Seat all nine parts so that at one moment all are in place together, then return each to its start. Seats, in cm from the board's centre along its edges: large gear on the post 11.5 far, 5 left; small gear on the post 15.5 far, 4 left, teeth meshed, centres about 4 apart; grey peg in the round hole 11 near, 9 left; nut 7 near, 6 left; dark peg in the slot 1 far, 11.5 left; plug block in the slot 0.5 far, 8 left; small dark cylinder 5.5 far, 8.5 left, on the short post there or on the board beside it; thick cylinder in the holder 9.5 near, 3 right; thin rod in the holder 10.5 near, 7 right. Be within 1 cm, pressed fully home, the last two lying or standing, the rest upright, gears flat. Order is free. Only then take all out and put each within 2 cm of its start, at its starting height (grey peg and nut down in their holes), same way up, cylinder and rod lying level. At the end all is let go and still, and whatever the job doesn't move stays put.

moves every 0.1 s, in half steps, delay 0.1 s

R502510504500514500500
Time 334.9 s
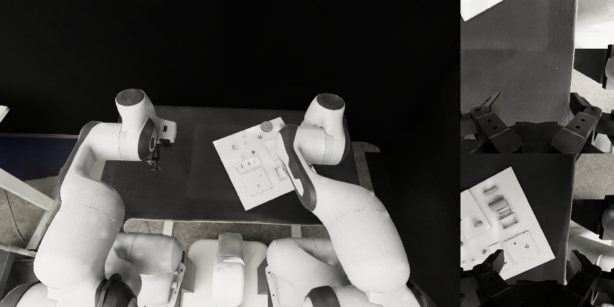C561 R558721363497600497496497400085e556634247 L436719368500600501497501400085e431635249

R504520510500526500500
R511544522500538498500
R517568531500544498500
R522590539498548498500
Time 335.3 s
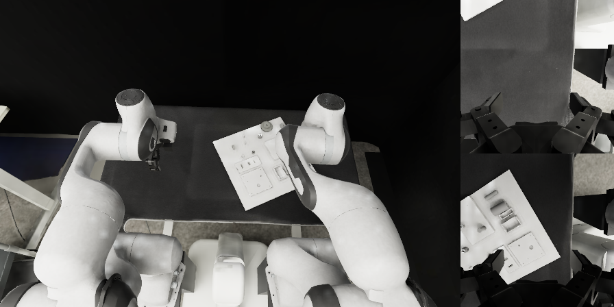C561 R560723366498600499483499401085e555632250 L436719368500600501497501400085e431635249

R522602543496550500500
R522604545496550500500
R524602547496550500500
R522600547498548500500
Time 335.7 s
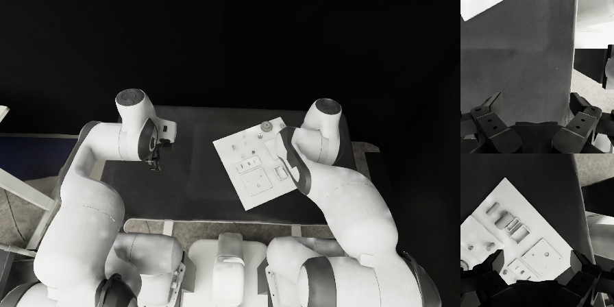C561 R563735372498600499461499408085e554629262 L436719368500600501497501400085e431635249

R522598547498548500500
R522596547498548500500
R522594547498550500500
R522592551498550500500
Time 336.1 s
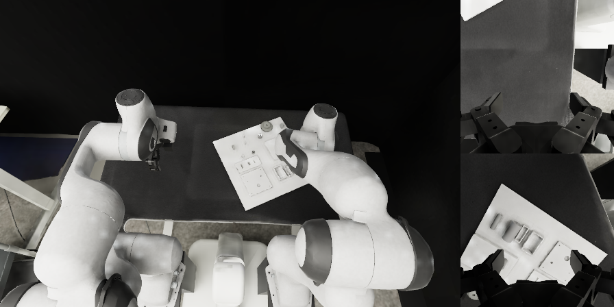C561 R568750379499600500438500421085e555626279 L436719368500600501497501400085e431635249

R522592555498550500500
R523592557498548500500
R525594557498548500500
R525594557496548500500
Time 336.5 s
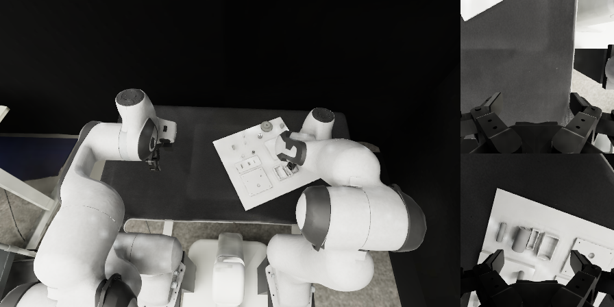C561 R570761385499600501423500436085e557627293 L436719368500600501497501400085e431635249

R526594555496546498500
R522578545498546498500
R518564537498546496500
R513542523498532498500
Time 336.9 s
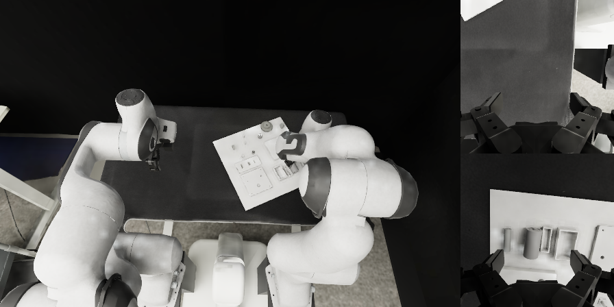C561 R573772392499600501410499456085e561630306 L436719368500600501497501400085e431635249

R511524514498520498500
R510512508500508498500
R510508504500506496500
R508508502
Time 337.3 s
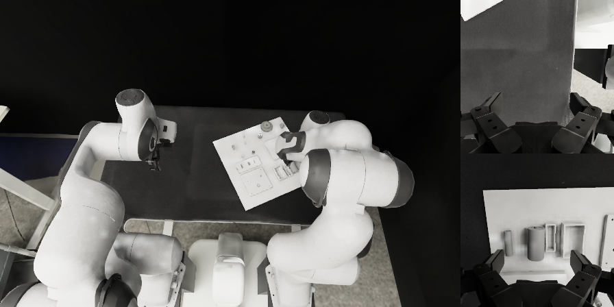C561 R573775393499600500407499463085e562631311 L436719368500600501497501400085e431635249

R508510502
R508510502
R508512502
R508512502
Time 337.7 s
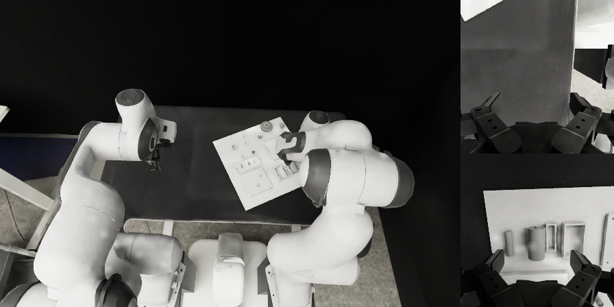C561 R573775393499600500407499463085e562631311 L436719368500600501497501400085e431635249

R508514502
R508514500
R508514500
R506514500
R506514502
R506512502
R506510502
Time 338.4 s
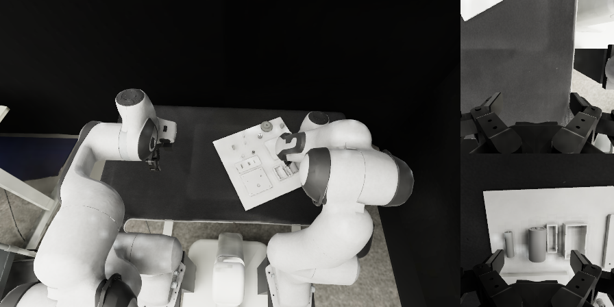C561 R573776393500600500407500463085e562632312 L436719368500600501497501400085e431635249

R506508502
R504506502
R504506502
R502504502
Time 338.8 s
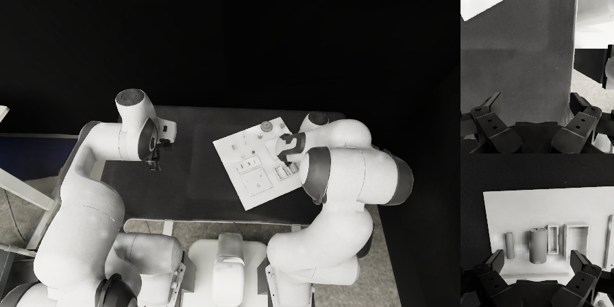C561 R574777393500600500407500464085e562632313 L436719368500600501497501400085e431635249

hold
hold
hold
hold
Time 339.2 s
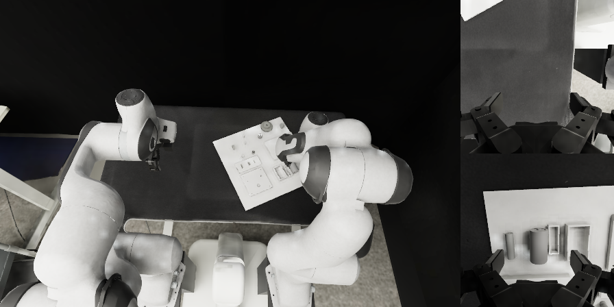C561 R574777393500600500407500464085e562632313 L436719368500600501497501400085e431635249

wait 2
R500504500500500502464
R498506500500500502464
R494528504500498502465
R490548506500498502481
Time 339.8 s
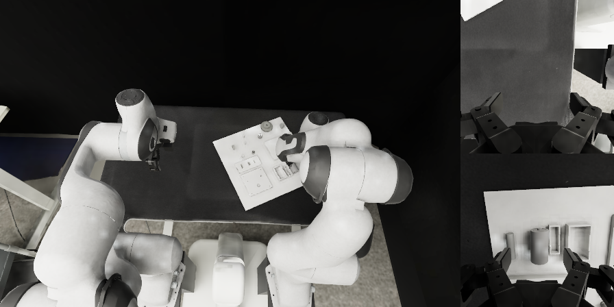C561 R574778394500600500407500464051e563633315 L436719368500600501497501400085e431635249

R490556506
R488556507
R490542506
R492524508
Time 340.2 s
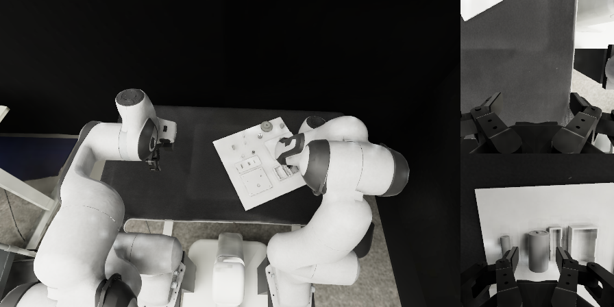C561 R574785394500600500407500464049e564635319 L436719368500600501497501400085e431635249

R492510508
R494502506
R494500504
R494500502
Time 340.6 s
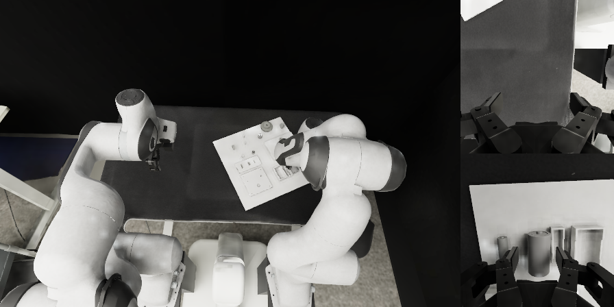C561 R574787394499600500407499464049e564637322 L436719368500600501497501400085e431635249

R494502500
R494504500
R494504500
R494504500
R494504500
R494504500
R494504500
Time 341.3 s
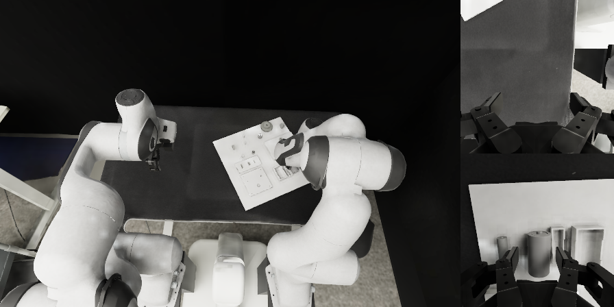C561 R573787394499600500407499464049e564637323 L436719368500600501497501400085e431635249

R494504500
R496502500
R500502500
hold
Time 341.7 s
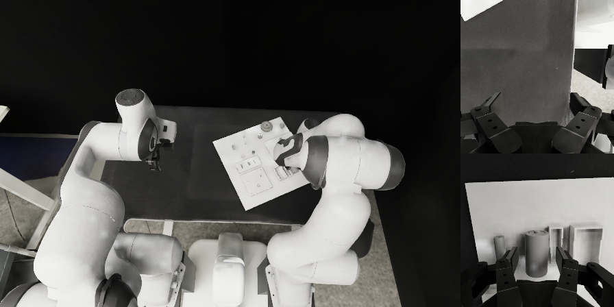C561 R573788394499600500407499463049e564637323 L436719368500600501497501400085e431635249

hold
hold
hold
hold
hold
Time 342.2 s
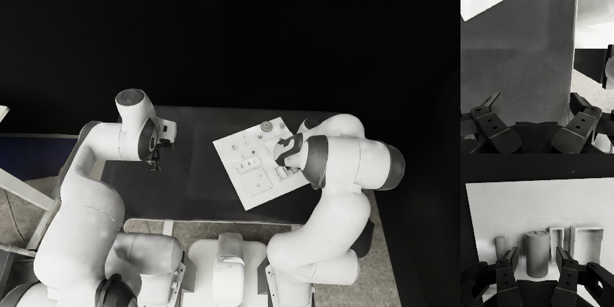C561 R573788394500600500407500463049e564637323 L436719368500600501497501400085e431635249

R500500500500500500460
R500500500500500500460
R500500500500500500460
R500500500500500500468
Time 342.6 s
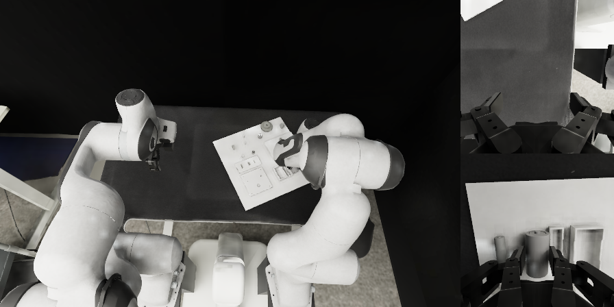C561 R573788395500600500407500463030e564637323 L436719368500600501497501400085e431635249

R500502500500500500470
R500500500500500500470
R500500500500500500470
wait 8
R500480500
R500460500
R498432498
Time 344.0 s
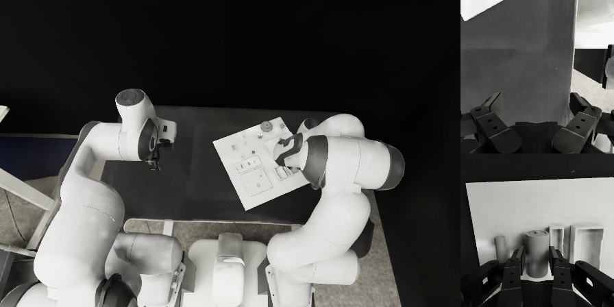C561 R573788395500600500407500463030e564636322 L436719368500600501497501400085e431635249

R494406494
R471412481
R449430468500498500490
R420464452500496502490
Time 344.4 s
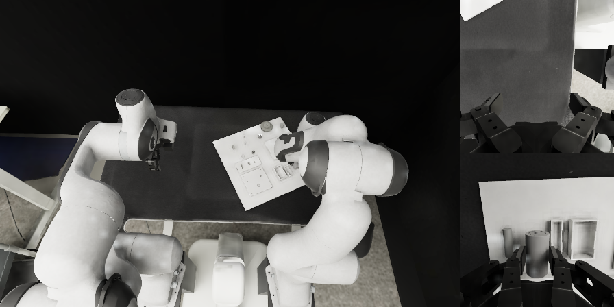C561 R572778397501600501407501463030e562634317 L436719368500600501497501400085e431635249

R401492434
R413508434498496502490
R433512445
R464506460
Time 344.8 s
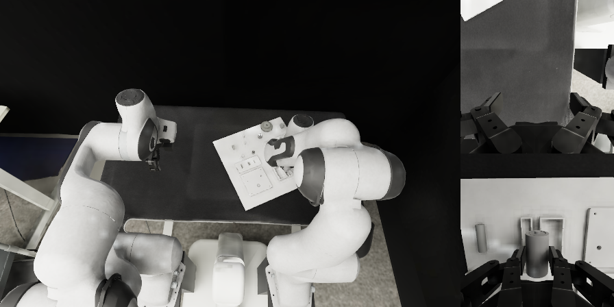C561 R558780391500600500408500460030e559632314 L436719368500600501497501400085e431635249

R487498473
R497494480
R501494484
R501494486
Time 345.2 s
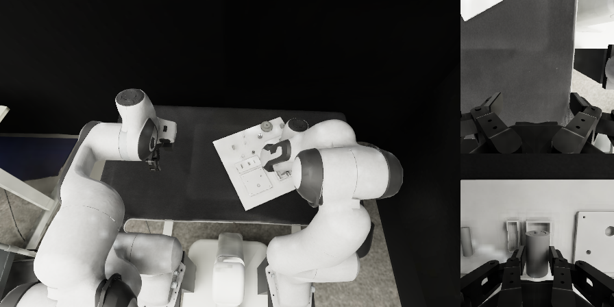C561 R557781389500600500408500460030e558632314 L436719368500600501497501400085e431635249

R501496484
R501496484
R501498484
R501498484
R501498486
R501500486
R501500486
R501500486
R502498490
R502498494
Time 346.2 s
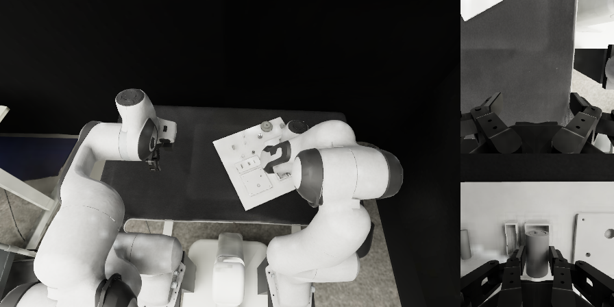C561 R557782388500600500408500460030e558632314 L436719368500600501497501400085e431635249

R502496498
R500494498
R500494498
R500494498
R500494498
R500494498
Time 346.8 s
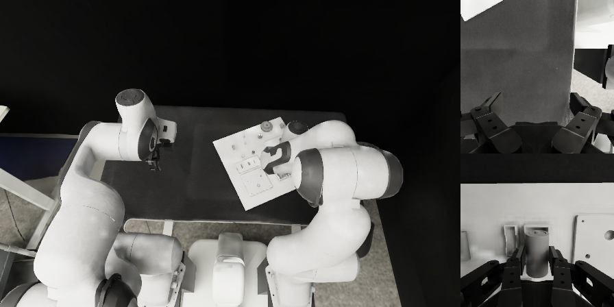C561 R557782387500600500408500461030e558632314 L436719368500600501497501400085e431635249

R500494498
R500496498
R500496498
hold
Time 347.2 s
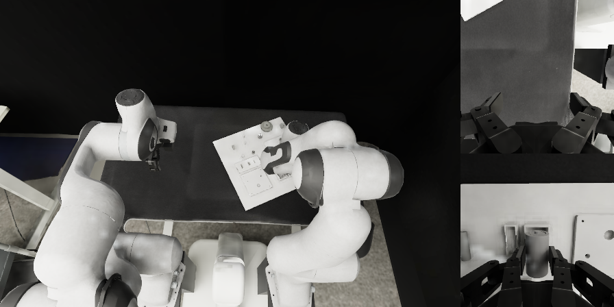C561 R557782387500600500408500461030e558632313 L436719368500600501497501400085e431635249

hold
hold
hold
hold
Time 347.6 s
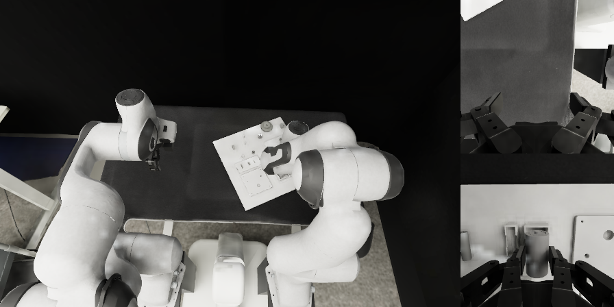C561 R557781387500600501408500461030e558632313 L436719368500600501497501400085e431635249

R500502502500498500490
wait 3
R500504502
R500506502
R500506502
R500508502
R500508502
R500508502
R500510502
R500510502
R500512502
R500512502
R500510502
R500508502
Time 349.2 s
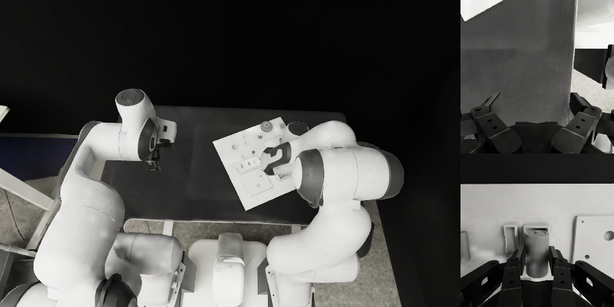C561 R557782387500600501408500460030e558632314 L436719368500600501497501400085e431635249

R502506504
R502504504
R502504504
R502504504
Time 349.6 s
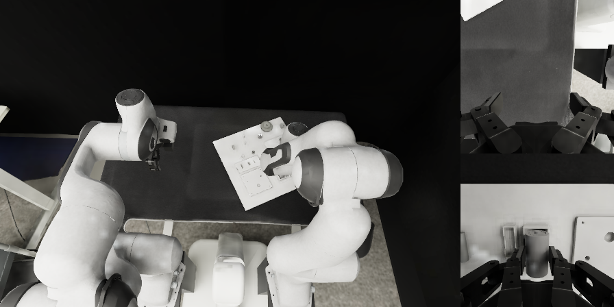C561 R557783387500600501408500460030e558632314 L436719368500600501497501400085e431635249

R502504504
R502502504
R502502504
R502500504
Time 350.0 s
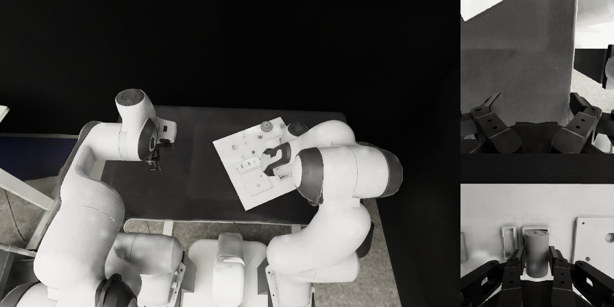C561 R557784387500600501408500460030e558633315 L436719368500600501497501400085e431635249

R502500506
R502500504
R500500504
hold
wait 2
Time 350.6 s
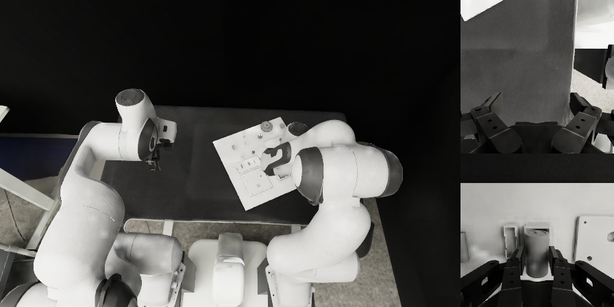C561 R557784387500600501408500460030e559633315 L436719368500600501497501400085e431635249

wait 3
R498504500
R500508502
R500512502
R500516504
R500516504
R500516504
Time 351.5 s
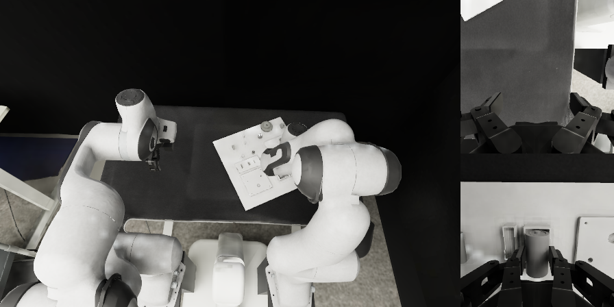C561 R557786387500600500409500459030e559634317 L436719368500600501497501400085e431635249

R500514502
R500512502
R500510502
R498508504
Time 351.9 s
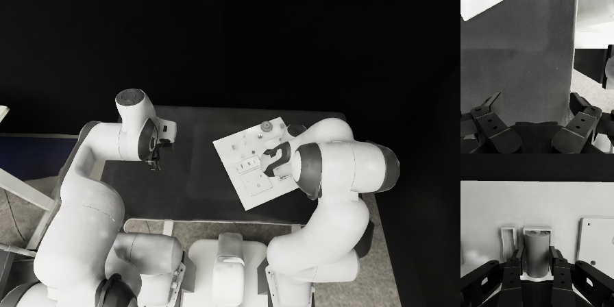C561 R557787387500600500409500459030e559634319 L436719368500600501497501400085e431635249

R498508504
R498508504
R498506504
R498506504
R498506504
R498506504
R498506504
R498506504
R498506504
R498506504
R500504502
R500502500
R500502500502502500515
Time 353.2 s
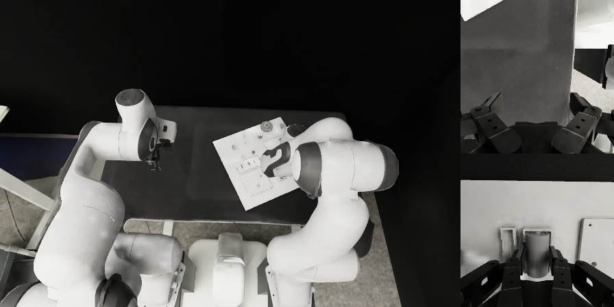C561 R557788387500600500409500459030e559635319 L436719368500600501497501400085e431635249

R500502500502502500515
R500502500502502500515
R500502500502502500509
hold
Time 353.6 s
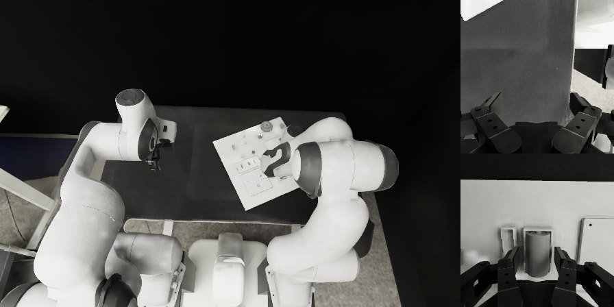C561 R557788388500600500409500459045e559635319 L436719368500600501497501400085e431635249

hold
hold
hold
hold
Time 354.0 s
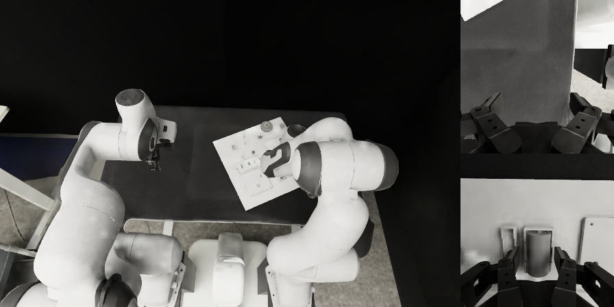C561 R557788388500600501409500459045e559635320 L436719368500600501497501400085e431635249

hold
hold
R500478496
R500458496
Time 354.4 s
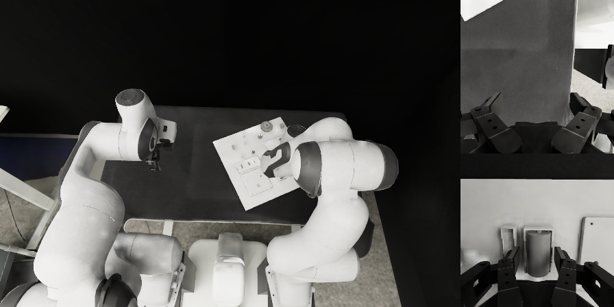C561 R557788388500600501409500459045e559635319 L436719368500600501497501400085e431635249

R500432496
R498410494
R512420497490500496487
R524438501480502493487
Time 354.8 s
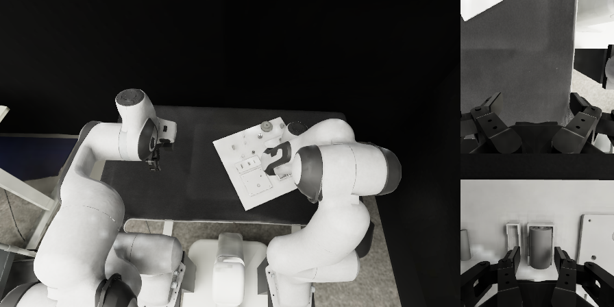C561 R558781389501600500409501459044e559633315 L436719368500600501497501400085e431635249

R563462519472502491488
R602480541467502489500
R631510560467502487500
R645536570465502488500
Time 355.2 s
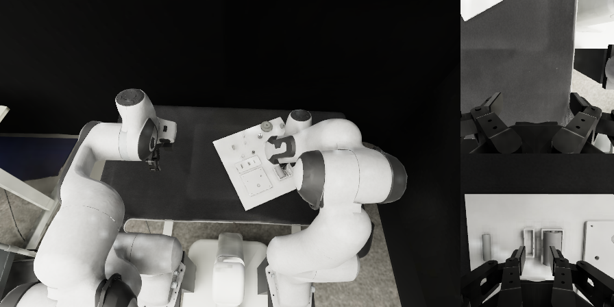C561 R572775392509599486408502461032e561634317 L436719368500600501497501400085e431635249

R619554561463500490500
R586562550462498492500
R546548536472496495500
R517530527482496499500
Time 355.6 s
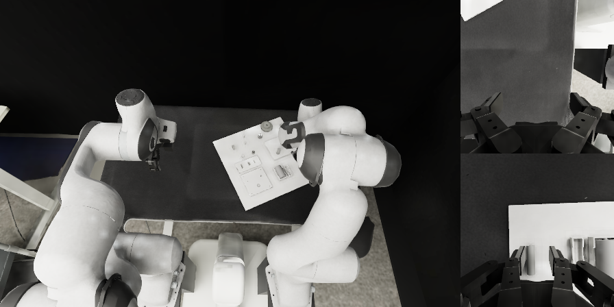C561 R585784397514595471407502463032e564641328 L436719368500600501497501400085e431635249

R503510518490496502500
R498494508494496502500
R496488504496496502500
R496488504496496502500
